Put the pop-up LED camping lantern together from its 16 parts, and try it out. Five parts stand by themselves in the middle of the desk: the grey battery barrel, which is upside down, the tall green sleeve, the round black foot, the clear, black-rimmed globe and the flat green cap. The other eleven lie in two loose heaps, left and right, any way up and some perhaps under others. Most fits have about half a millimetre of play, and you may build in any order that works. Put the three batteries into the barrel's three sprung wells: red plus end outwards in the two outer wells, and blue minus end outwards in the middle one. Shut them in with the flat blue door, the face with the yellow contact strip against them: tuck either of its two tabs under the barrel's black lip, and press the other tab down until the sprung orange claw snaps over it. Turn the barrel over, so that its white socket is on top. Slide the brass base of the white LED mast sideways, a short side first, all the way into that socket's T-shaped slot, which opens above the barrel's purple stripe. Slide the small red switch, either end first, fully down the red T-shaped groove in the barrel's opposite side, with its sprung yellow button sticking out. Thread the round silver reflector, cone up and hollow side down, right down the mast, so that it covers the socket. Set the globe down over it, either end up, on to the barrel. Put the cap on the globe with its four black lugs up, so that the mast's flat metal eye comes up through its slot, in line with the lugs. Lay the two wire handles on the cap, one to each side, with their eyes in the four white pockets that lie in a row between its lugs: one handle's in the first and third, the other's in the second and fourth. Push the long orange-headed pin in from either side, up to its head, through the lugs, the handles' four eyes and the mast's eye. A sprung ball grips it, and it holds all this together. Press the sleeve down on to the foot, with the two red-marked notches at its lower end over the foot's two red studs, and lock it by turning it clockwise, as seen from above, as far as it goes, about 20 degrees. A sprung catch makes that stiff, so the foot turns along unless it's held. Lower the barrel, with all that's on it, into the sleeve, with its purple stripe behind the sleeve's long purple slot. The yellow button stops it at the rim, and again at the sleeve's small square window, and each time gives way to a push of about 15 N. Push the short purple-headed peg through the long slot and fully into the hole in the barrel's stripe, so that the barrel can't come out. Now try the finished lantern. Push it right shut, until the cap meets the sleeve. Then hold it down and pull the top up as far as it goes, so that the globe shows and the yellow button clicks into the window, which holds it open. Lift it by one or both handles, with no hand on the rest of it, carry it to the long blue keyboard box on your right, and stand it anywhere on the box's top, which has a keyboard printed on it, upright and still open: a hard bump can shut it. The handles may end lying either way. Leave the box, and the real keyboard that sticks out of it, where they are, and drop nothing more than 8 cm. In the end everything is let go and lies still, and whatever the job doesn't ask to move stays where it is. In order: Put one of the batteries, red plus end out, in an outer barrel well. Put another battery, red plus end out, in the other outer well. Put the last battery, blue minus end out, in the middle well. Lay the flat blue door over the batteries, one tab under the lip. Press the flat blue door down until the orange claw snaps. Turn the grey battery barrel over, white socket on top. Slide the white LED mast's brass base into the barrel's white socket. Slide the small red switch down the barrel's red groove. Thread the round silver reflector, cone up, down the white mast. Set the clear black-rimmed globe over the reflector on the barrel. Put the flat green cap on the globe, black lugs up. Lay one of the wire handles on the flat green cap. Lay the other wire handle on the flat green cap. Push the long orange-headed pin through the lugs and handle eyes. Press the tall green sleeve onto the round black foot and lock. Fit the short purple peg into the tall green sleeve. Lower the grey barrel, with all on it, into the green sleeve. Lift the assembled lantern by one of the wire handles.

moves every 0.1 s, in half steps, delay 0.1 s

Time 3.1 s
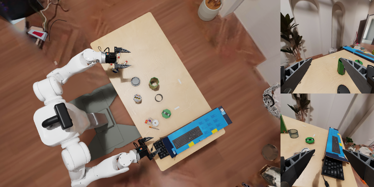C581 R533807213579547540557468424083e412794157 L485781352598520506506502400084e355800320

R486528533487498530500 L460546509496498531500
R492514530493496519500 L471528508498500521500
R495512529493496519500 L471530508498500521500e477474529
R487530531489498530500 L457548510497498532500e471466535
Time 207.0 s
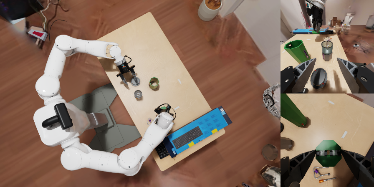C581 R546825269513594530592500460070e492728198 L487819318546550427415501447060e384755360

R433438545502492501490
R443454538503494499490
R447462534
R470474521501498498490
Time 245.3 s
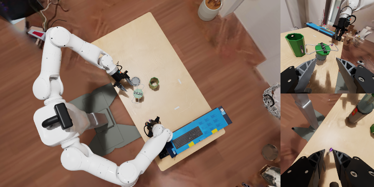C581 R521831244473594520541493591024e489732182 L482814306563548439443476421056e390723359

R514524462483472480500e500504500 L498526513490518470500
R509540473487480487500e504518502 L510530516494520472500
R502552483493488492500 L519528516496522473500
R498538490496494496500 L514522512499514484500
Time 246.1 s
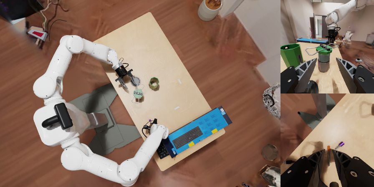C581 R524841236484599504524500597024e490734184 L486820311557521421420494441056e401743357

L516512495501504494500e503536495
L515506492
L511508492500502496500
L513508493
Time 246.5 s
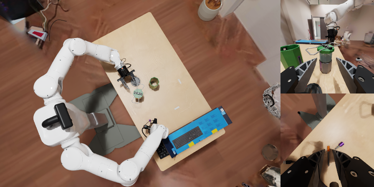C581 R524841236484599504524500597024e490734184 L489823310555519419418498443056e403749356

L513508493500504496500
L511506492e501526494
L506504496e495520497
hold
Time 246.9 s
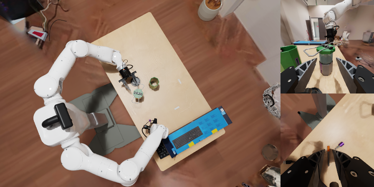C581 R524841236484599504523500597024e490734184 L491824308553518417416500446056e405752355

L502502505
hold
hold
hold
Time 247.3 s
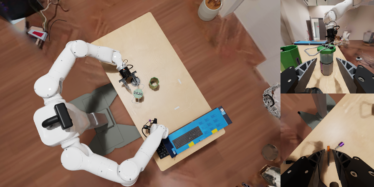C581 R524841236484599504523500597024e490734184 L492824309554518418416500445056e405753354

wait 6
R499518502 L509504487498502499519
R497534501 L517510470498502499519
R496538498 L521514462500504500511
R496530498499502502500 L520512465
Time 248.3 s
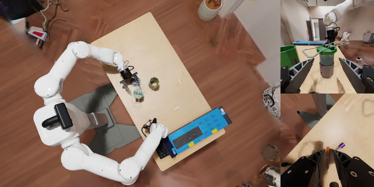C581 R524845237484599504523500597024e490736185 L494825305553517417416500446073e406755353

R498520499 L514508476e504520491
R498516499 L510508480e498520495
R500514500 L512506486
R500514500 L510506485
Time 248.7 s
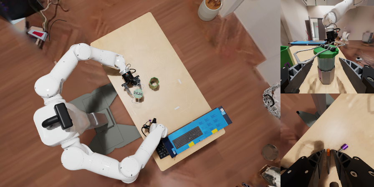C581 R523849237483598504524500597024e491738187 L497827301553517417415500447073e408757351

R501512498 L506504487
R499506497 L505504489
L506506487
L508506484
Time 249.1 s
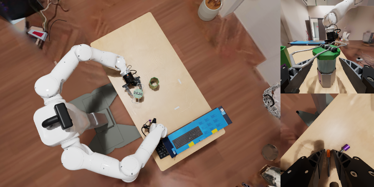C581 R523851237483598504524500597024e491739187 L498828299553517417416500446073e409758350

L506506487e500516496
L504504493e496514498
hold
hold
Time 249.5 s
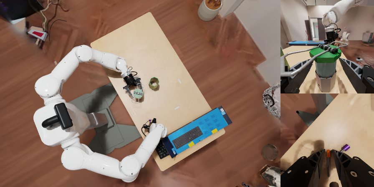C581 R523851237483598504524500597024e491739187 L499828296552517416415500447073e410760350

hold
hold
R500500500500500500476 L499500502500500500471
R500500500500500500476 L499500502498500499471
R500500500500500500487 L500500500498500499481
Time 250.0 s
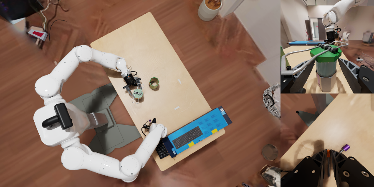C581 R523851237483598504524500597010e491739187 L499828297552517417415500447061e410760350

R500500500500500500493 L500500500500500500487
R500500500500500500493 L501500498500502500487
R500500500500500500493 L501500498500500500487
hold
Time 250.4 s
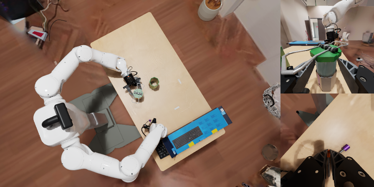C581 R523851237483598504524500597008e491739187 L499828297552517416415500447059e410761350

hold
hold
hold
R502470501
R501440503500502500493
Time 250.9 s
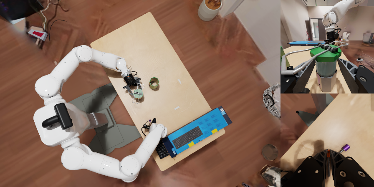C581 R523850236483598504524501597008e491738187 L499828297553516417416500447059e410761350

R505442516503518499493
R504464524502532501493
R501480525500536500493
R504484527500538500493
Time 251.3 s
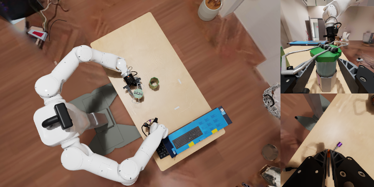C581 R524842239484598506539501592008e490735185 L499828297553516417415500447059e410761350

R502486528500538500493
R503488526500536500493e499510497
R499488529500534500493e499512497
R499488529499538502493
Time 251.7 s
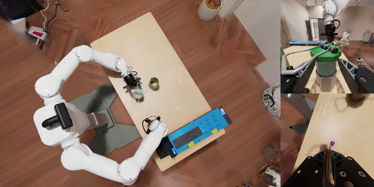C581 R525839244487599510562501578008e490735185 L499828297553516417415500447059e410761350

R500488527499538502493
R502488528500536500493
R499488529500536500493
R498488530500536500493
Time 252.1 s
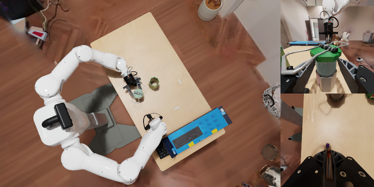C581 R525836248489599513582501558008e490736185 L499828297553516417415500447059e410761350

R499490529502534501493
R499490529502534501493
R500490527499536502493
R499488529499536502493
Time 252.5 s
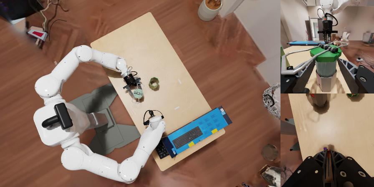C581 R526834253493599515594502534008e491737185 L499828297553516417415500447059e410761350

R498488530500536500493e501520503
R499488529500536500493e501522503
R496488530502536501493
R500488527500538500493
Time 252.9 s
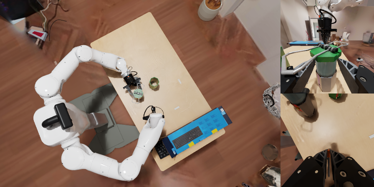C581 R526832258497599516600502507008e491739186 L499828297553516417415500447059e410761350

R499488529499536502493
R498490530501536503493
R498488530502536501493
R503488521496536498493
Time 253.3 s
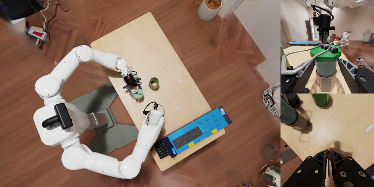C581 R526830264500599517598503479008e491741189 L499828297553516417415500447059e410761350

R503488521496534498493
R503490521497534501493
R503488521497536501493
R503488526498536499493
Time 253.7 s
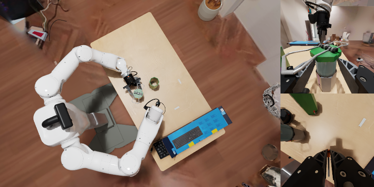C581 R527828268505599514589502454008e492734195 L499828297553516417415500447059e410761350

R499486529500536500493e499468538
R500488527500536500493e499460542
R507486521496536498493
R504488522497536501493
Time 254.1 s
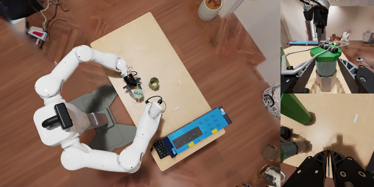C581 R527825273508599512573503431008e492730201 L499828297553516417415500447059e410761350

R503488526498534499493
R504488527498536499493
R501488525498536499493
R503488526498536499493
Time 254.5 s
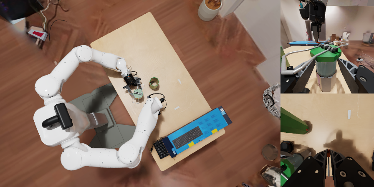C581 R527823278511599509552502414008e492728207 L499828297553516417415500447059e410761350

R502488528500536500493
R502488528500536500493e504532515
R500488527500536500493e503544513
R496490531503536504493
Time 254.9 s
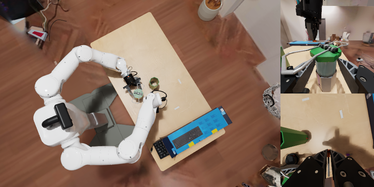C581 R529821282514599504527500404008e491730212 L499828297553516417415500447059e410761350

R498488530501536503493
R498488530500536500493
R496492531501536503493
R496490530501532503493
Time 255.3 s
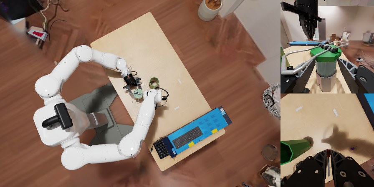C581 R529818287514599500500500400008e491736216 L499828297553516417415500447059e410761350

R496494522502522501493
R493500514502512501493e498530508
R487504512499508502493e497536505
R481508515501508503493
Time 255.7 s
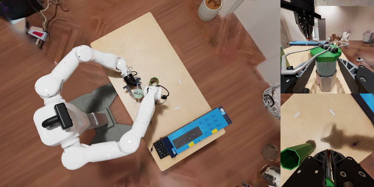C581 R529818290514599498485500401008e490740220 L499828297553516417415500447059e410761350

R484504514502508501493
R485504513500508500493
R489504508e497524505
R492502507e496524503
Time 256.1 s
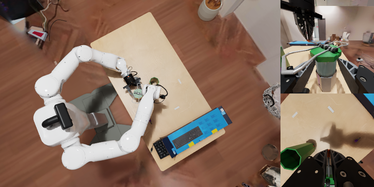C581 R527818292514599497479500402008e490743221 L499828297553516417415500447059e410761350

R493502505
hold
hold
hold
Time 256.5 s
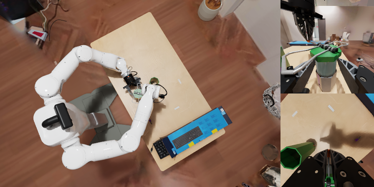C581 R526819292513599497479500402008e490746221 L499828297553516417415500447059e410761350

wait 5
R499500502
R496498503
R494498504
R491500504
R494500504
hold
R495500502
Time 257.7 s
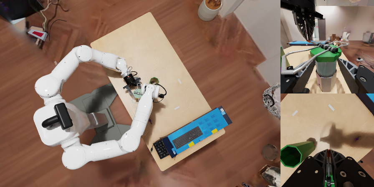C581 R525819293513599497479500402008e490746221 L499828297553516417415500447059e410761350

R492500503
R490500502e497512501
R490500502e497512501
R487502503
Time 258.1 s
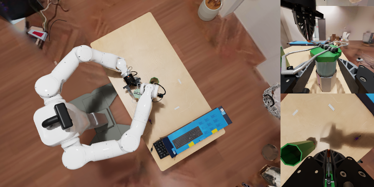C581 R523818293514599497480500402008e490747221 L499828297553516417415500447059e410761350

R490500502
R491500500
R491500500
R491500500
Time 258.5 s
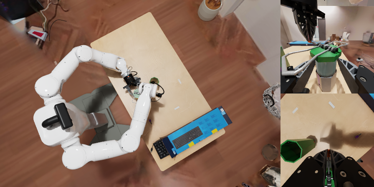C581 R521818294513599497480500402008e490748221 L499828297553516417415500447059e410761350

R490500502
R494500499
hold
hold
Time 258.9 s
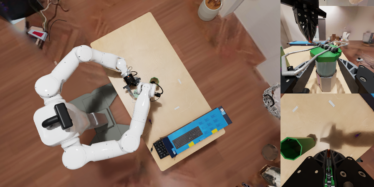C581 R519818294513599497480500402008e490748221 L499828297553516417415500447059e410761350

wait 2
R493502501
R485500504
R482500504
R482500504
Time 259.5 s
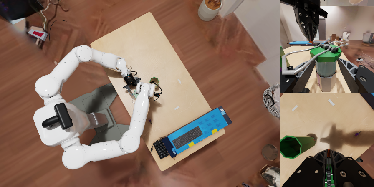C581 R518818294513599497479500402008e490748220 L499828297553516417415500447059e410761350

R480502504
R479502505
R479500505
R479500505
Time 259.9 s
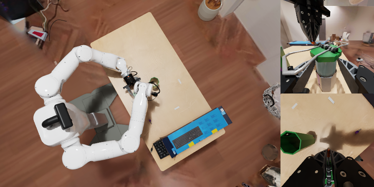C581 R514818295514599497479500402008e490748220 L499828297553516417415500447059e410761350

R478500504
R479500505
R487500504
R487500503
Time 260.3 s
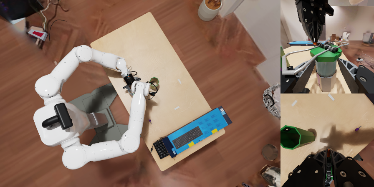C581 R511818296513599497479500402008e490748220 L499828297553516417415500447059e410761350

R485500504
R485502504
R489502504
R489500504
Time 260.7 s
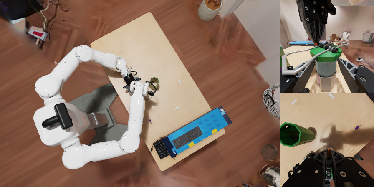C581 R509818296513599497479500402008e490748220 L499828297553516417415500447059e410761350

R492500503
R492500503
R496500503
R499502502
R499502502
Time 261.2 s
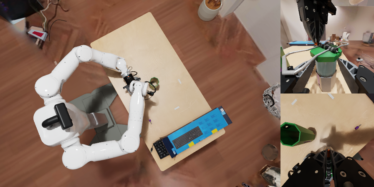C581 R508818296514599497479500402008e490748220 L499828297553516417415500447059e410761350

hold
hold
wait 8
R500500500500500500540 L500500500500500500525
R500500500500500500540 L499500502500500500525
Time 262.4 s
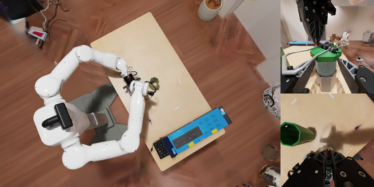C581 R508819296513599497479500402012e490748220 L499828297553516417415500447061e410761350

R501498498498500499540 L499500502500502500519
R504498497498502499540
R500472500500498500533 L486494524
R498444504501494498519 L470490546
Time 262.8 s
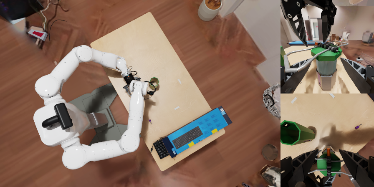C581 R508818297513599497480499402070e490748221 L498828297552517416415500447082e409760350

R507452513503482495505 L465490565502498501500
R517476515504472491500 L466492568504496502500e455496522
R512496508503480495500 L477494547e466502514
R511496505503484495500 L486510547507496504500
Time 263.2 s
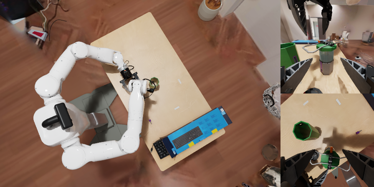C581 R509811299516599501493502400082e490744220 L492827308553518417416500446082e403759354

R514496507504480493500 L486526555513494509500
R515496510504478493500 L483532570517490511500
R515498510504480493500 L485532571518490513500
R515498510502478492500 L486534569518492513500
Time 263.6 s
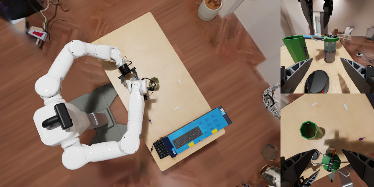C581 R511810302520598506508505400082e490743219 L489832319555529422418499442082e399757356

R516496508502478492500 L487532570519492512500
R512496504502488496500 L489520544512494508500
R513498506503482495500 L501530525509496504500e497512496
R518496513504472491500e503484490 L509548513510496507500
